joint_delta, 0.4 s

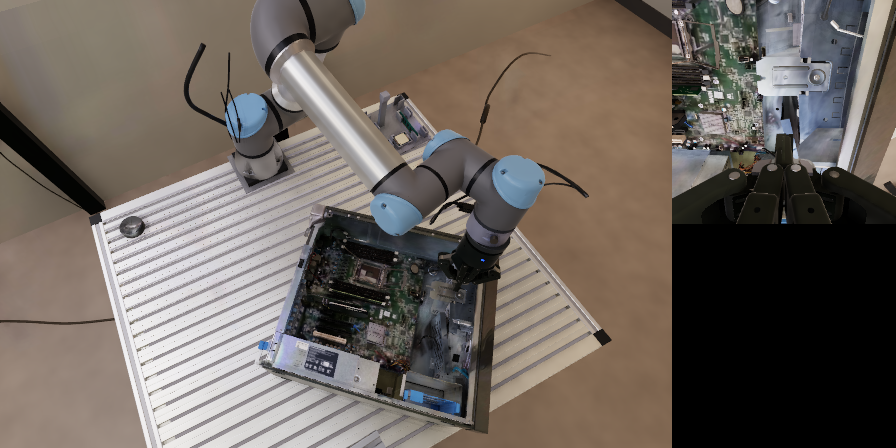R joints 101 -65 80 -111 -101 52, 665 210 214, 15 -18 -97, 68 73 -3, 0. Camera 769 -145 997, -41 22 -89, 48 88 0

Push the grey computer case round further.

R334491521476537335500
